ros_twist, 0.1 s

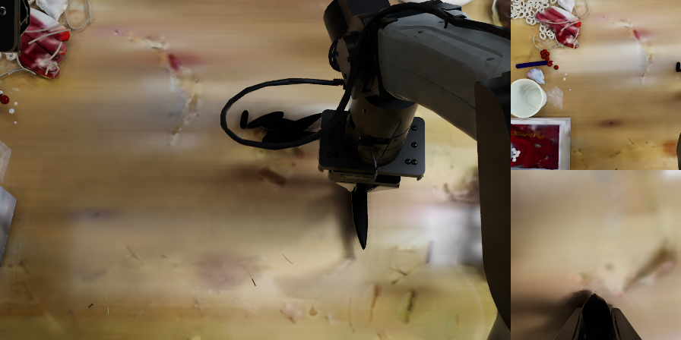R 289 -100 18, -3 0 -100, -8 -100 0, 16. L 276 225 321, 49 1 -87, -1 -100 -2, 98. Camera -17 0 693, 43 2 -90, 2 -100 -1

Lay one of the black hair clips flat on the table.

right_twist: {linear: {x: 0.002, y: 0.000, z: 0.003}, angular: {x: 0.00, y: 0.00, z: 0.00}}
right_gripper: {position: 0.012}
left_twist: {linear: {x: 0.000, y: 0.000, z: 0.000}, angular: {x: 0.00, y: 0.00, z: 0.00}}
left_gripper: {position: 0.098}
